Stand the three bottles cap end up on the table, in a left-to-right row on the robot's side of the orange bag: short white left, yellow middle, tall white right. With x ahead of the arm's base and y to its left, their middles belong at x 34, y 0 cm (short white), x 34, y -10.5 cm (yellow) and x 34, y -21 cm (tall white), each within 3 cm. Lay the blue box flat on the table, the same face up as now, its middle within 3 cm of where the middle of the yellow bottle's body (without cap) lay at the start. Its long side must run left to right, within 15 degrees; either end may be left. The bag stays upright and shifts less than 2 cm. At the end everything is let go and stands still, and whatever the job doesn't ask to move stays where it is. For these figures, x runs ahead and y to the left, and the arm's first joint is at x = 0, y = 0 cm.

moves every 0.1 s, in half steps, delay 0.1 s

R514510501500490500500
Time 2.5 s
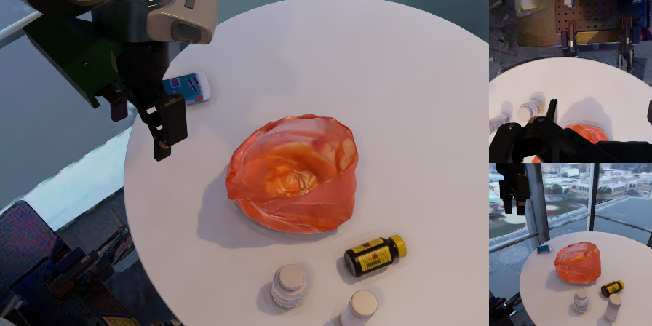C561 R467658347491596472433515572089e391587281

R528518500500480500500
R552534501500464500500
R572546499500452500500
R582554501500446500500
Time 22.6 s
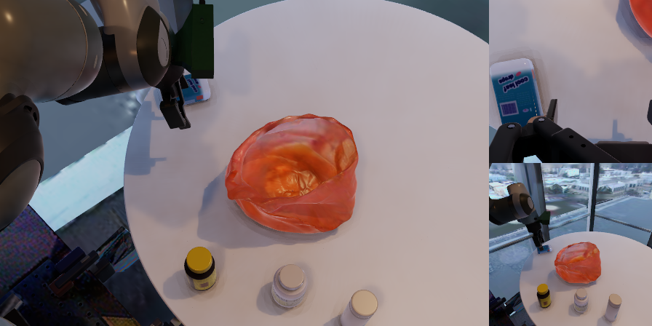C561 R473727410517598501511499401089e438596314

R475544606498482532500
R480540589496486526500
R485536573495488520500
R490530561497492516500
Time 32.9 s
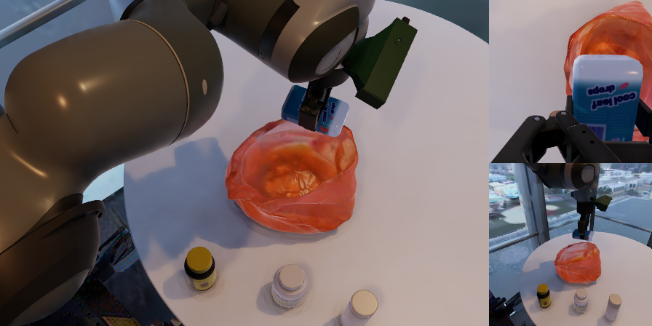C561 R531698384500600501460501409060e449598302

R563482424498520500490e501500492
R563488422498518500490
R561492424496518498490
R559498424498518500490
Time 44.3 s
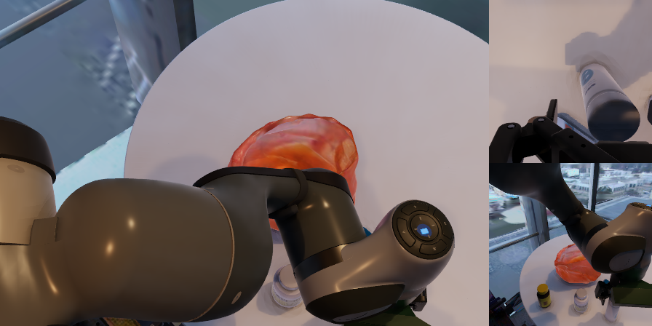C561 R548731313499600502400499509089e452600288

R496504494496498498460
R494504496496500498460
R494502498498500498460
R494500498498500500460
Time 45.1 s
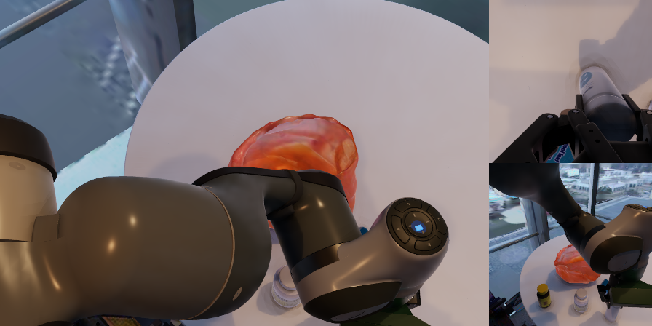C561 R548732313500600500400500508043e452600289

R498496498500500500460
R498496498
R498496498
R498496498
R498496498
R496468500
R496442500
R486428497500504500490
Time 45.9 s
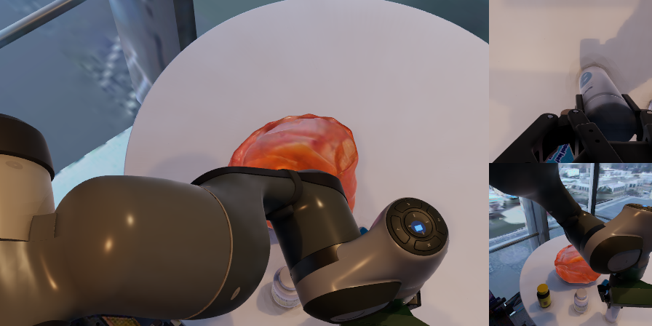C561 R548729312501600500400501508043e450599289

R472426496500506502490
R470448498502504504490
R474470502
R480490503504500506490
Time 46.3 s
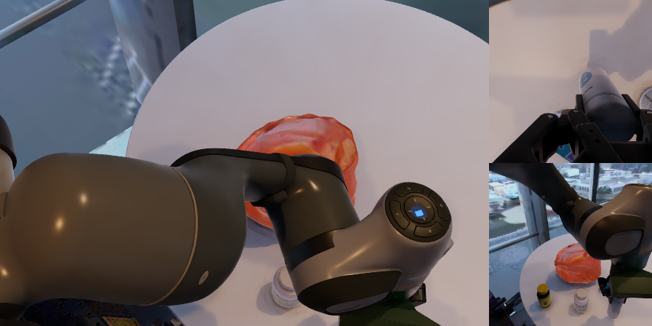C561 R546720311502600498401502511042e445595290

R486500507504500506490
R490502507504500506490
R495500508504500506490
R496500506
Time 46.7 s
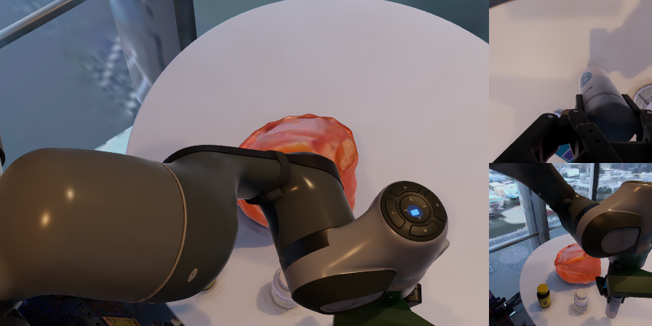C561 R545720311501600499401501512042e443594290

R500498504
R504498504
R506498502
R506498502
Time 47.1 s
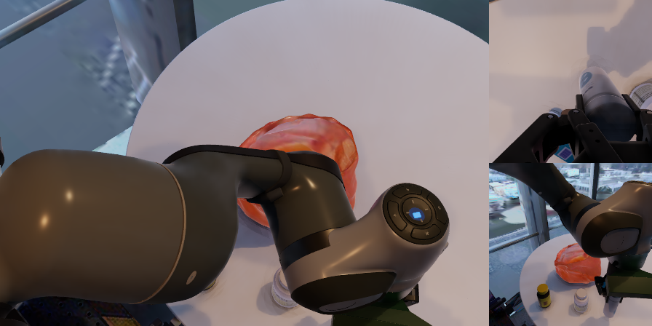C561 R544720312500600500401500511042e443594290

R506498502
R506500502
R504502502
R504504502
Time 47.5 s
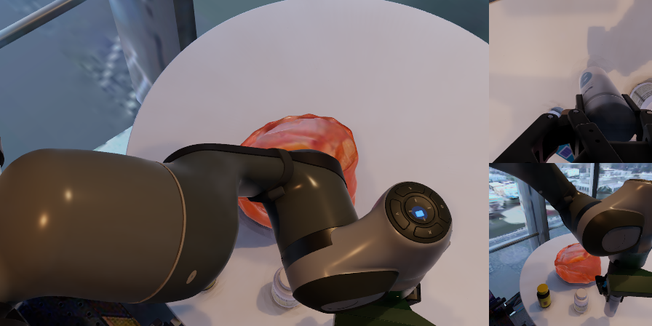C561 R545720312500600500401500511042e443594290

R502504502
R502506502
R482490493500506500490
R459474485500514500490
R434466474500524498490
R410460464498532498490
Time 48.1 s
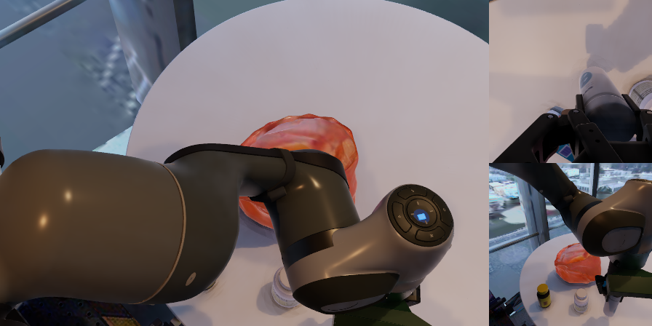C561 R544719312499600502401498514042e442594290

R389466459496538496490
R379474457494544496490
R373486464494548496490
R376496468494550494490
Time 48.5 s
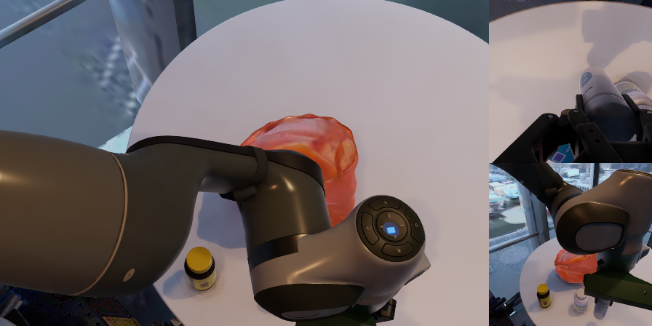C561 R530716307497600503406496533042e430589292

R380506477494550492490
R385514485494548492490
R392520503494546492490
R399524518494544492490
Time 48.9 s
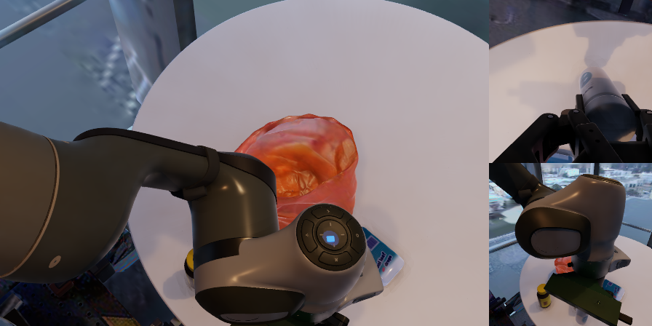C561 R515718306496600502416495553042e420586296

R418526537493538490490
R437522544495532490490
R454518541495524490490
R472520528495518490490
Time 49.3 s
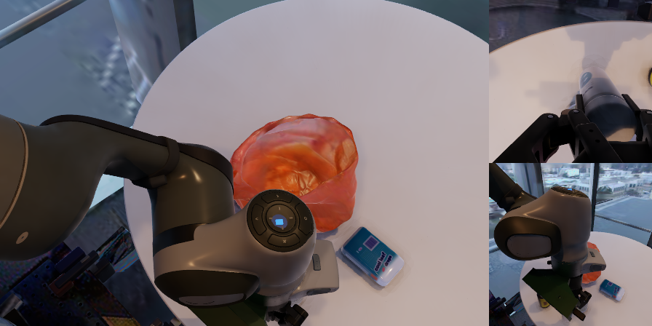C561 R505723314496600502424496565042e414586298

R483522515495514490490
R490524507498512492490
R494520502498508494490
R496522498498506494490
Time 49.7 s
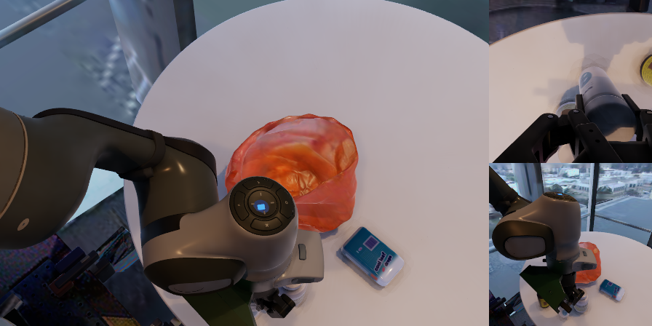C561 R503726317497600501427497569042e415586299

R498524496498506494490
R498524494496504494490
R498524492496504494490
R497522490496502494490
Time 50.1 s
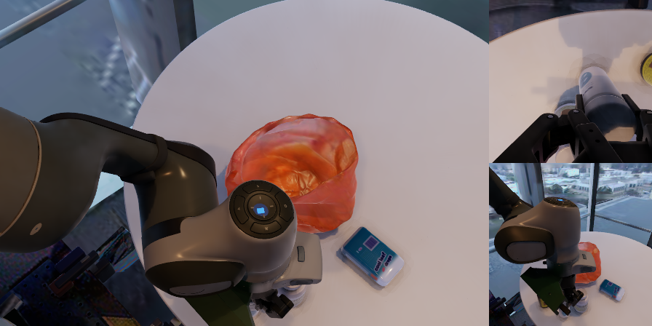C561 R503728318497600502428496569042e417586299

R499518490496502494490
R499514488496502494490
R499512488494504492490
R499508488494504492490
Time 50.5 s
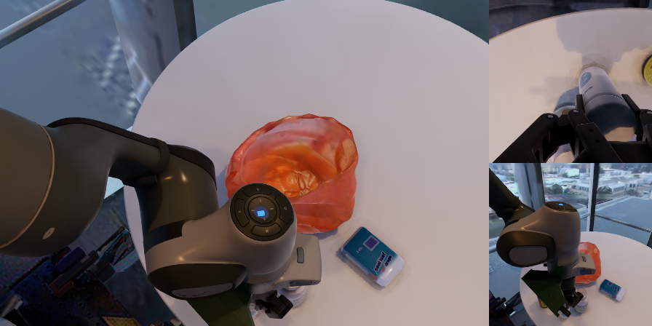C561 R503730318497600502428496569042e419586298

R499506488496504492490
R497506488496502494540
R497504486496502494540
R495504488496502494540
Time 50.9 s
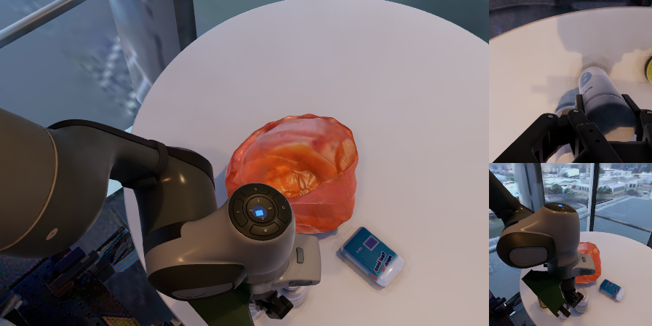C561 R503731318498600502428498569046e419586298

R496502492498502496539
R496500494498502498531
R498496496498500500522
R500494496498500500513
